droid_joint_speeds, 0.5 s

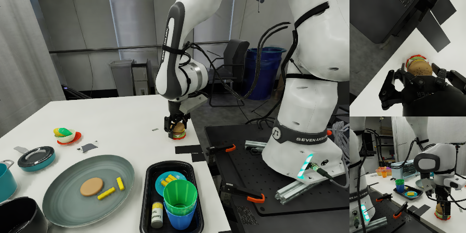R joints -25 21 -9 -151 26 171 -12, 318 -256 16, 0 1 -100, 72 70 1, 88. Camera 365 380 449, -5 -88 -48, -100 8 -4

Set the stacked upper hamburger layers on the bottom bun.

[-0.01, 0.01, 0.01, 0.00, 0.00, 0.01, 0.00, 0.00]
